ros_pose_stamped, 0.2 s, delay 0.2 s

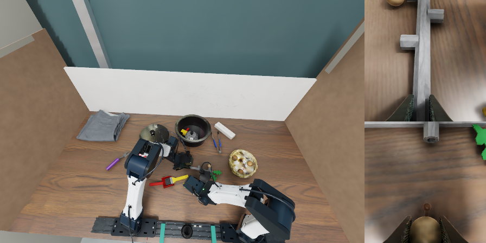R 210 -72 26, 53 -8 -85, -15 -99 1, 23. L 322 4 15, -11 -75 -65, -99 15 -1, 14. Camera -84 45 882, 67 1 -74, 5 -100 2
right_pose: {position: {x: 0.2103, y: -0.0717, z: 0.0260}, orientation: {x: 0.958, y: -0.069, z: 0.277, w: 0.024}}
right_gripper: {position: 0.0227}
left_pose: {position: {x: 0.3216, y: 0.0040, z: 0.0150}, orientation: {x: 0.589, y: -0.691, z: 0.277, w: 0.315}}
left_gripper: {position: 0.0135}

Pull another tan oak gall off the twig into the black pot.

right_pose: {position: {x: 0.2359, y: -0.0669, z: 0.1104}, orientation: {x: 0.948, y: -0.092, z: 0.303, w: 0.027}}
right_gripper: {position: 0.0097}
left_pose: {position: {x: 0.3178, y: 0.0106, z: -0.0005}, orientation: {x: 0.603, y: -0.695, z: 0.254, w: 0.299}}
left_gripper: {position: 0.0000}
